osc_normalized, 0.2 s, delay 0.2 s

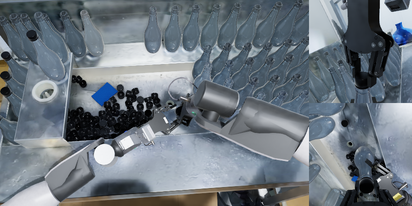R 429 -102 254, 34 18 -93, -89 37 -25, 29. L 455 -92 188, 51 -86 -9, -82 -44 -37, 37. Camera 101 0 983, 44 -3 -90, -7 -100 0

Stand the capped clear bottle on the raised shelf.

[-0.002, 0.006, -0.002, 0.120, 0.068, -0.320, 0.33, 0.000, 0.000, 0.000, 0.000, 0.000, 0.000, 1.00]
